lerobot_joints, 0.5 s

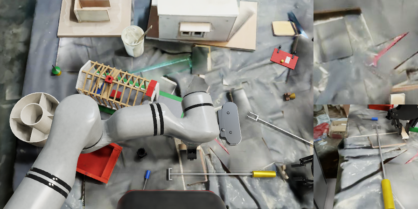R joints 12 70 -86 -31 -83 -109 43, 186 -380 48, 0 71 -71, 100 0 0, 29. L joints -97 -116 136 57 101 81 -173, 262 -87 27, 0 -5 -100, -100 -3 0, 17. Camera 108 2 853, 32 1 -95, 0 -100 -1
{"right_j1.pos": 11.9, "right_j2.pos": 70.3, "right_j3.pos": -86.0, "right_j4.pos": -30.5, "right_j5.pos": -83.0, "right_j6.pos": -109.0, "right_j7.pos": 43.2, "right_grip.pos": 45, "left_j1.pos": -96.6, "left_j2.pos": -115.6, "left_j3.pos": 135.5, "left_j4.pos": 57.0, "left_j5.pos": 101.2, "left_j6.pos": 80.6, "left_j7.pos": -172.9, "left_grip.pos": 26}

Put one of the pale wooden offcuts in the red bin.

{"right_j1.pos": 11.9, "right_j2.pos": 70.3, "right_j3.pos": -86.0, "right_j4.pos": -30.5, "right_j5.pos": -83.0, "right_j6.pos": -109.0, "right_j7.pos": 43.2, "right_grip.pos": 46, "left_j1.pos": -89.3, "left_j2.pos": -100.7, "left_j3.pos": 133.0, "left_j4.pos": 76.8, "left_j5.pos": 98.0, "left_j6.pos": 87.8, "left_j7.pos": -183.8, "left_grip.pos": 0}
